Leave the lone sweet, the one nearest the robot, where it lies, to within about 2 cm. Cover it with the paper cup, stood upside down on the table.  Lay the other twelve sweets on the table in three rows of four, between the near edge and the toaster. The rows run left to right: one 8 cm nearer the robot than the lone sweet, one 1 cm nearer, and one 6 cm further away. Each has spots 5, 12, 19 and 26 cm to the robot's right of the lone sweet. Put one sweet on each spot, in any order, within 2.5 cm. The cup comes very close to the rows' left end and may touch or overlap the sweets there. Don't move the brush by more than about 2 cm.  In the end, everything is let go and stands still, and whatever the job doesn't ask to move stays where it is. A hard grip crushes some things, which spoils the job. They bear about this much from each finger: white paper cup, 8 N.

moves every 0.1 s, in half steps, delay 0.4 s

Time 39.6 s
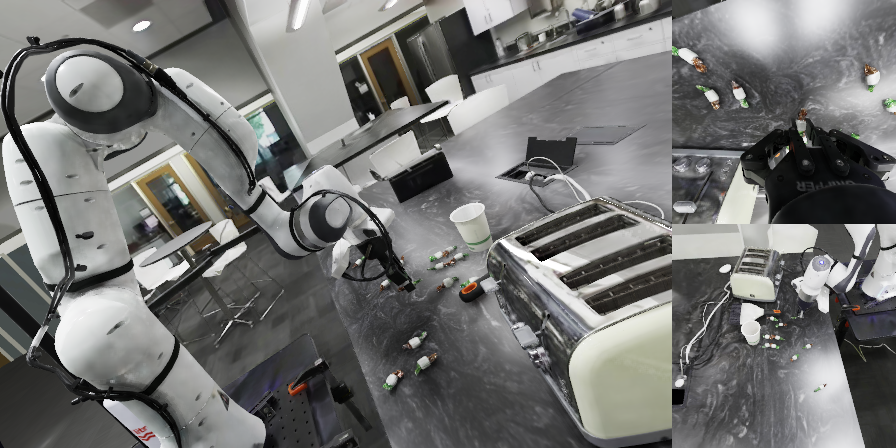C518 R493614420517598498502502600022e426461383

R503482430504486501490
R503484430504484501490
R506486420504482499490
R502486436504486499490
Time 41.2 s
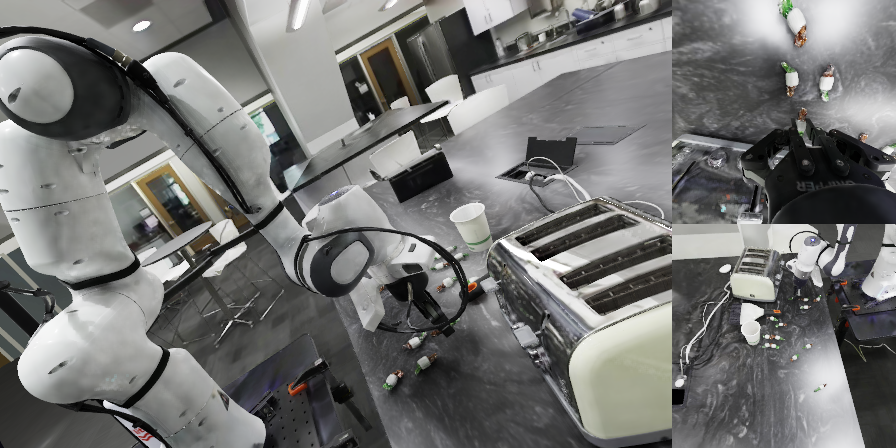C518 R501620384516599502482501598022e436463364

R506518499501494496490
R506518501501494496490
R506514501
R506508501
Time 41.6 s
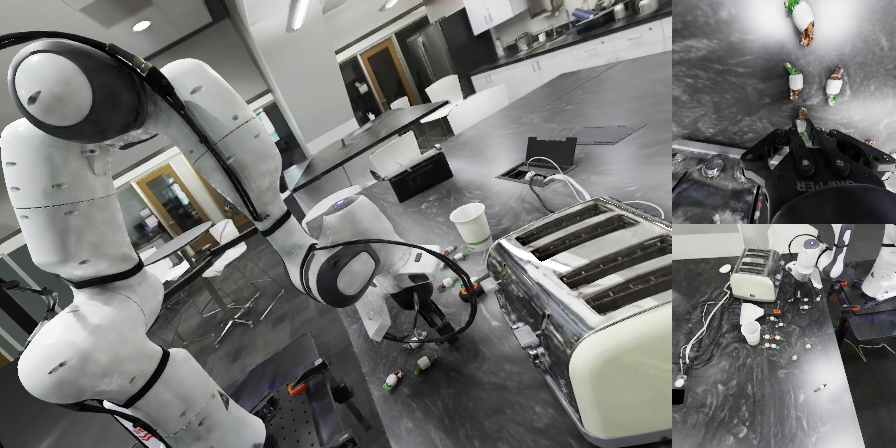C518 R501624383516599503481500598022e440466364

R506502501
R506498501
R506498501
R504498501
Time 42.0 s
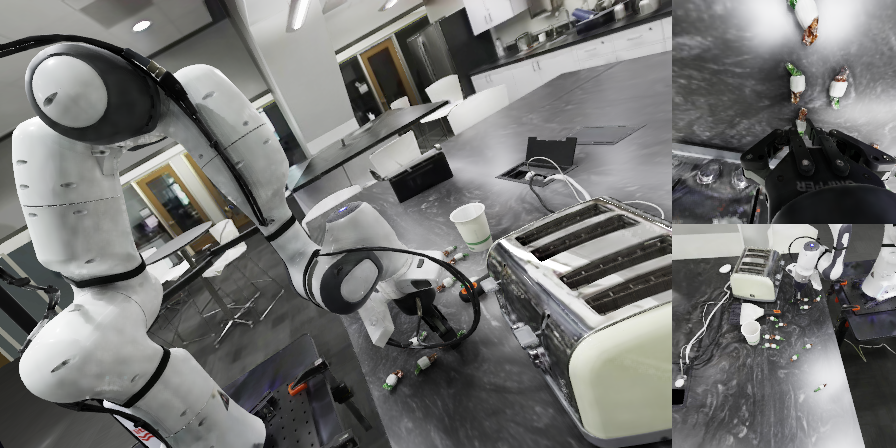C518 R501627383516599503480500598022e442467366

hold
hold
hold
hold
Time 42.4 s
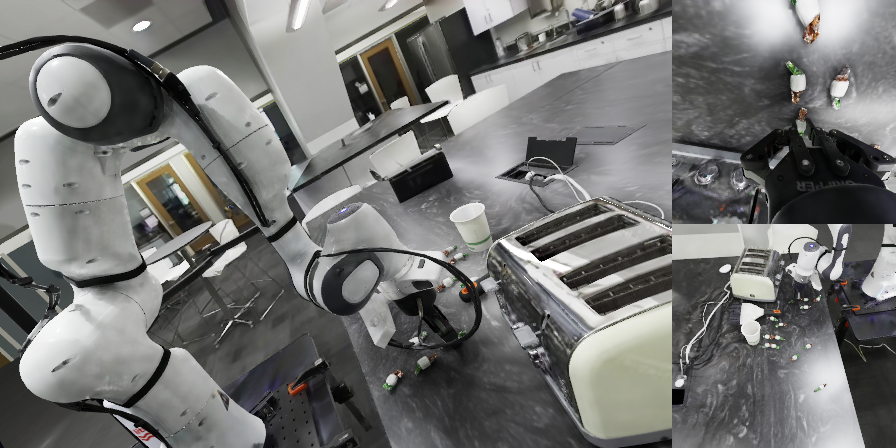C518 R501627383516599503479500598022e442468366

hold
hold
hold
hold
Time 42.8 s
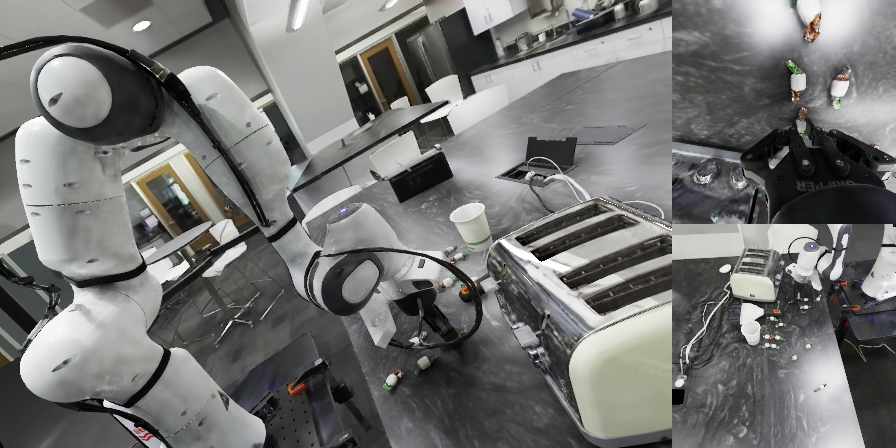C518 R502627383517599503479500598022e442468366

hold
R498500500500502502521
R498500500500502502521
R498500500500502502521
